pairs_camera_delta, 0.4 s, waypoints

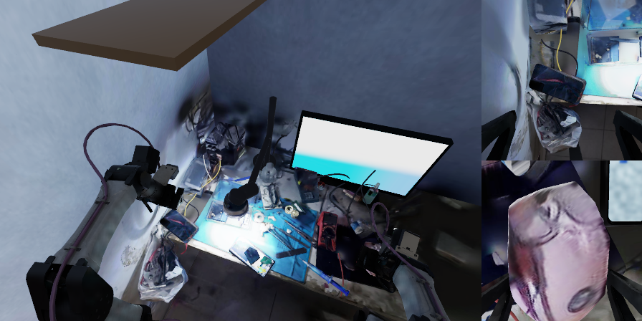R 448 348 775, 20 36 91, 87 35 -33, 81. L -242 124 769, 12 35 93, 96 20 -20, 90. Camera 879, -1 -69 -72

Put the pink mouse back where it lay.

R: position x=-40 y=-8 z=+35 rotation rx=+1.2 ry=-0.2 rz=-2.0 grip=-22 | L: position x=+0 y=+0 z=+0 rotation rx=+0.1 ry=+0.1 rz=+0.0 grip=+1
